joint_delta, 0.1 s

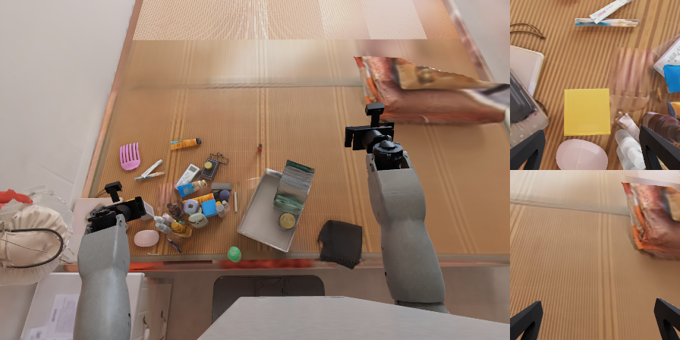R joints 5 -8 0 98 0 -40 -1, 610 -289 390, 81 -9 -58, 0 -99 15, 89. L joints -16 13 19 -82 13 42 6, 412 510 187, 48 14 -86, 29 -96 0, 78. Torso joints -266. Base. Camera 161 61 1077, 40 0 -91, -1 -100 0

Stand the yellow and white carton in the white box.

L500500500514500489500499 B500500500
